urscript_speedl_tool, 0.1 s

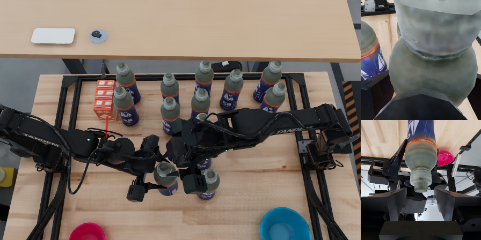R -39 718 206, -72 68 -14, 19 -1 -98, 48. L -55 815 203, 82 54 -18, -21 0 -98, 64. Camera 1018, -1 91 42, 100 1 0

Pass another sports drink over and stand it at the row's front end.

speedl(in_tool([-0.003, -0.002, -0.019, 0.00, 0.00, 0.00]), a=5) # right
rq_move(101) # right
speedl(in_tool([0.000, 0.000, 0.000, 0.00, 0.00, 0.00]), a=5) # left
rq_move(182) # left
